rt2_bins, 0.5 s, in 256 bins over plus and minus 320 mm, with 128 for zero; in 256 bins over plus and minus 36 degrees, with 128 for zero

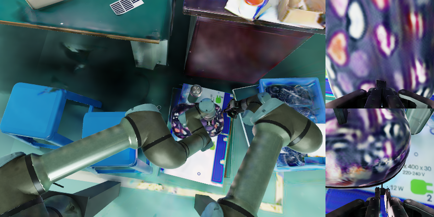R 604 -376 187, -5 41 -91, 99 11 -1, 10. L 529 -264 240, 3 -26 -96, 99 12 0, 1. Camera 230 1 1530, 24 3 -97, 14 -99 1

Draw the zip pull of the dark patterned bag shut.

0 130 128 128 128 128 128 255 128 128 128 128 128 128 255
